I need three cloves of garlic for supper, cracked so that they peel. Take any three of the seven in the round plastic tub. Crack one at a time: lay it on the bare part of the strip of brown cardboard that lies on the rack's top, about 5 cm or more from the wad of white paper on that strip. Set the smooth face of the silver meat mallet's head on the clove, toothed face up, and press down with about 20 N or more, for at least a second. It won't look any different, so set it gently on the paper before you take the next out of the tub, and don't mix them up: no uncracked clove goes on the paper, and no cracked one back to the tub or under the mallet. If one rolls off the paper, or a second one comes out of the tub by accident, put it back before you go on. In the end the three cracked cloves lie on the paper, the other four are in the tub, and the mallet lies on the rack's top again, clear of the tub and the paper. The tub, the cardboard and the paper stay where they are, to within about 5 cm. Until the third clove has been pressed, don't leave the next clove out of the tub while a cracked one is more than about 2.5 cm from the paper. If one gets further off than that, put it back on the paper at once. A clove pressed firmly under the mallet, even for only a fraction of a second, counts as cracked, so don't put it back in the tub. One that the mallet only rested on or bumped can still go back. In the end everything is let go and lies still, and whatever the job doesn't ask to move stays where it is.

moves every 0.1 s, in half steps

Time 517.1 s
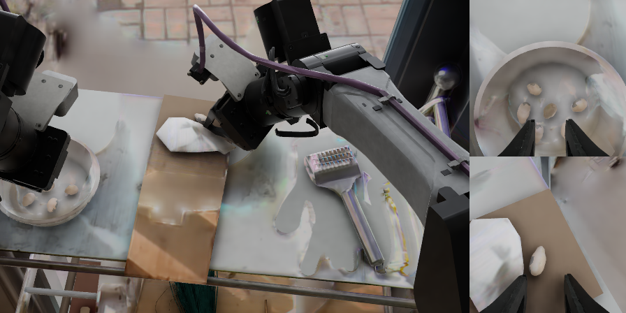C556 R507676382445577531551501586027 L459670355509595531595501469021

R481504507
R485506506
R492506503
R498506500
R502506498
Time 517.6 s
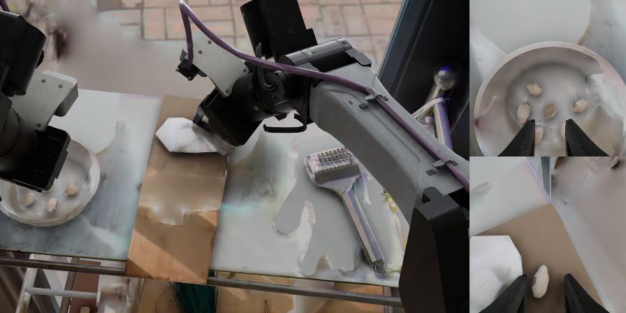C556 R504676383445578531551501586027 L459670355509595531595501469021

R504504497
R502504500
R502504500
hold
hold
hold
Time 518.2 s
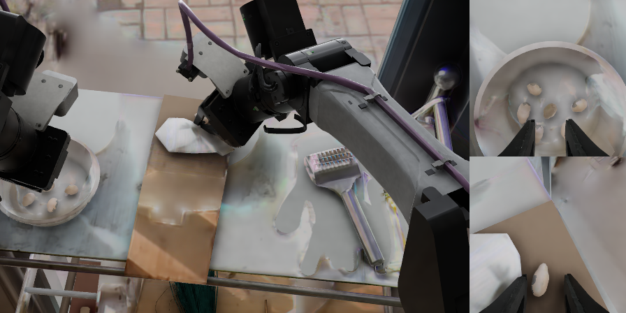C556 R504677383446578531551502586027 L459670355509595531595501469021

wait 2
R500502500
R500504500
R500504500
R500504500
R500504500500500500481
R500504500500500500481
R500504500500500500490
